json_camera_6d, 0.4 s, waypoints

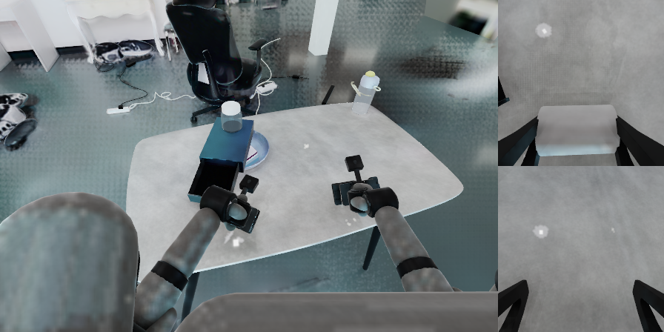R 334 74 812, 11 -4 99, 98 -18 -11, 89. L -16 155 738, 20 32 93, 89 33 -31, 56. Base. Camera 678, 0 -71 -71
{"right": {"position": [0.334, 0.074, 0.812], "rotation": [-0.184, -0.983, -0.018, 0.977, -0.181, -0.111], "gripper": 0.089}, "left": {"position": [-0.016, 0.155, 0.738], "rotation": [0.400, -0.890, 0.221, 0.894, 0.325, -0.308], "gripper": 0.056}, "base": [0.000, 0.000, 0.000]}

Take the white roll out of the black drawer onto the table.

{"right": {"position": [0.334, 0.074, 0.812], "rotation": [-0.184, -0.983, -0.018, 0.977, -0.181, -0.111], "gripper": 0.089}, "left": {"position": [-0.018, 0.164, 0.747], "rotation": [0.396, -0.890, 0.227, 0.897, 0.321, -0.305], "gripper": 0.036}, "base": [0.000, 0.000, 0.000]}
